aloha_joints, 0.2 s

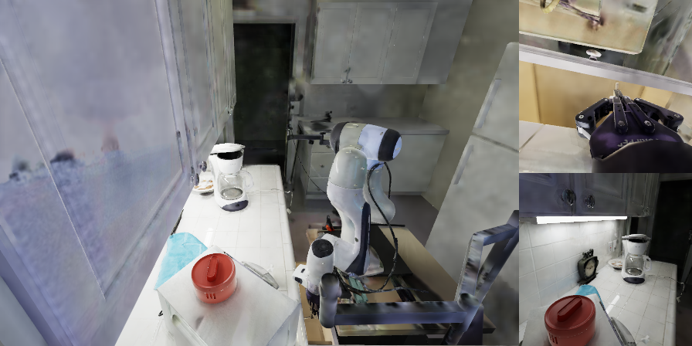R joints 48 7 -1 -165 -2 171 40, 226 252 97, -1 0 -100, -17 99 0, 4. Camera 454 827 999, -3 -89 -45, -100 4 0
[0.831, 0.122, -0.010, -2.885, -0.033, 2.992, 0.703, 0.04]

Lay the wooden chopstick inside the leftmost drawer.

[0.881, 0.254, -0.057, -2.855, -0.077, 3.109, 0.746, 0.00]
